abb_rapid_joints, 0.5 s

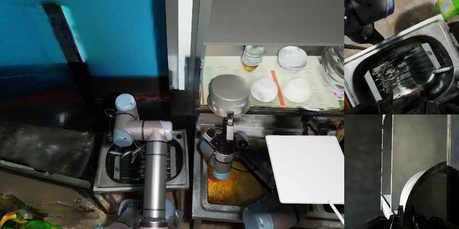R joints 135 -66 90 -275 -99 -115, 298 131 577, 33 12 94, 89 30 -35, 11. L joints 110 -120 103 -76 -90 25, 218 526 287, 6 2 -100, 7 100 3, 44. Camera -303 106 1340, 55 24 -80, 37 -93 -2
T_ROB_R: MoveAbsJ [135.5,-66.3,89.5,-274.8,-99.5,-114.9], vmax, fine, tool0;
T_ROB_R: g_MoveTo 11.3;
T_ROB_L: MoveAbsJ [110.0,-119.9,102.7,-76.4,-89.8,24.7], vmax, fine, tool0;
T_ROB_L: g_MoveTo 43.9;

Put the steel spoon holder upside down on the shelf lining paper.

T_ROB_R: MoveAbsJ [135.3,-66.2,89.7,-274.8,-99.5,-114.8], vmax, fine, tool0;
T_ROB_R: g_MoveTo 2.6;
T_ROB_L: g_MoveTo 43.8;
